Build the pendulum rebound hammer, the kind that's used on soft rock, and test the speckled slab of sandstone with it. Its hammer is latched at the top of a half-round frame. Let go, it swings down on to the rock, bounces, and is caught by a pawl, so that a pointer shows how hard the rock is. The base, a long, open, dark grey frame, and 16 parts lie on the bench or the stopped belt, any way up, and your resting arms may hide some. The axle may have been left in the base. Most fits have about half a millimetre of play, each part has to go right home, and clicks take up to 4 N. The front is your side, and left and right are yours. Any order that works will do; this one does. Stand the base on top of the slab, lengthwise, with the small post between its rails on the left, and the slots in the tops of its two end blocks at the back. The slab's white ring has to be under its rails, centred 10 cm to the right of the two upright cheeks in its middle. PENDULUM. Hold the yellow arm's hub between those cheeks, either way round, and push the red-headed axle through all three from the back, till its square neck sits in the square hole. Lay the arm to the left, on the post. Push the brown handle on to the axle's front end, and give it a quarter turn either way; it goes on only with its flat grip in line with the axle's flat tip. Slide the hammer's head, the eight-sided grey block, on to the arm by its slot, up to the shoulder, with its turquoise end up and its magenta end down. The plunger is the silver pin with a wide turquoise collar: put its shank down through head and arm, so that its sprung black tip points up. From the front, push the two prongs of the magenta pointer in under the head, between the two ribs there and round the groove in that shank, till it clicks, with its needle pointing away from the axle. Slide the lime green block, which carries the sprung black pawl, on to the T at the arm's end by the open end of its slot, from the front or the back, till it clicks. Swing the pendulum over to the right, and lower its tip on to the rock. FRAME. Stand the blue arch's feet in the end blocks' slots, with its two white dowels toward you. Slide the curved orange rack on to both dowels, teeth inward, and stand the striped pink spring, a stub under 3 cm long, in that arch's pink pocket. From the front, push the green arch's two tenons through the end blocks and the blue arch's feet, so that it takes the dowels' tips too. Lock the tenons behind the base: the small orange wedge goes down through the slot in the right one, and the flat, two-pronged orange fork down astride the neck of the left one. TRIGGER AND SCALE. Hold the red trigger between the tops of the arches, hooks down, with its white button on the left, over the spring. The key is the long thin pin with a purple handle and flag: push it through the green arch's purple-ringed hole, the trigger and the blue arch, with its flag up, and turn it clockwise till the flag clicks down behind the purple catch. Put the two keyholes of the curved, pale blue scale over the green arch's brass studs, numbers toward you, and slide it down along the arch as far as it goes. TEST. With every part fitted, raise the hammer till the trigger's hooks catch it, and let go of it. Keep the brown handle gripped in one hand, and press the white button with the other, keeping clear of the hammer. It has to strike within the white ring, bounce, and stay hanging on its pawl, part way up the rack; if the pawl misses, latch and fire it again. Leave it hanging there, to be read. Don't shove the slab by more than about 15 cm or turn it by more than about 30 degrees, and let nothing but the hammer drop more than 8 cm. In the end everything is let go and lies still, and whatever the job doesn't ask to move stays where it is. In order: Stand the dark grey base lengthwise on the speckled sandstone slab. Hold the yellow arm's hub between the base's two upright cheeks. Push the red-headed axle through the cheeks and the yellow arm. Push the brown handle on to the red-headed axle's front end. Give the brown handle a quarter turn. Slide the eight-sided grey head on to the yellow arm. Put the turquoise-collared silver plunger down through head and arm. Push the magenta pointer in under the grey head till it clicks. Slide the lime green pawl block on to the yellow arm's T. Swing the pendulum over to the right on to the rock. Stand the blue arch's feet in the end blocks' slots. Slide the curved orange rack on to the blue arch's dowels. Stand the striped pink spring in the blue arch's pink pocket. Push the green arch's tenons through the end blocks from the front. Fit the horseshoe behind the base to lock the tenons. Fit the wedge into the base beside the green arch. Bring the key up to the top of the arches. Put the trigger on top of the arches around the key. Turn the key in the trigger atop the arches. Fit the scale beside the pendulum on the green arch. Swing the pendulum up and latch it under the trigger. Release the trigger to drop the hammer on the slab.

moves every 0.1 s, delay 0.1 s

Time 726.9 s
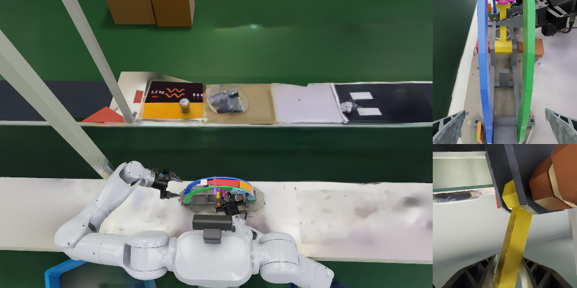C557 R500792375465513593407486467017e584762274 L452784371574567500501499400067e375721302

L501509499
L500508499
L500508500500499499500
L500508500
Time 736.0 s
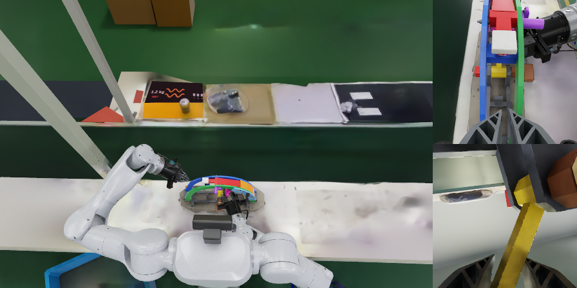C557 R504792378471513595405484474020e584762274 L465760373567574494496496400000e380725314

L530481501
L521491501
L513497502501500501500e503494509
L511498502e502492508
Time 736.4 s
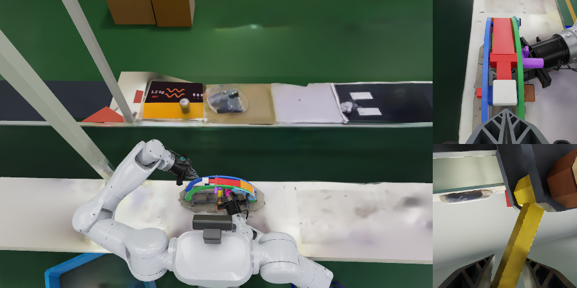C557 R504792378471513595405484474020e584762274 L475755373566575494495497400000e383726320

L508498502
L508498502
L508498502
L508498502501499501500
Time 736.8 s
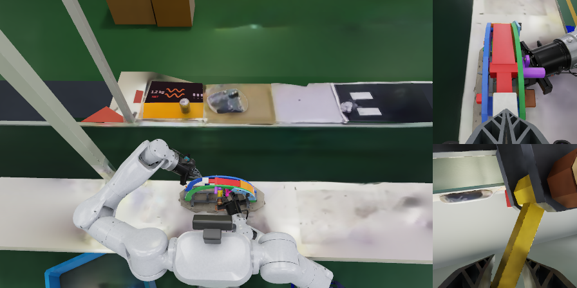C557 R504792378471513595405484474020e584762274 L478755373565576494495497400000e384724323

L506498502e501493505
L504499502e500493503
L500500503
L499499503
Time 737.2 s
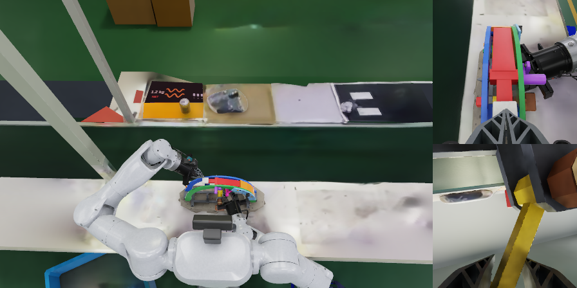C557 R504792378471513595405484474020e584762274 L479754373564576495495497400000e385723324

L499499503
L500499502
hold
hold
hold
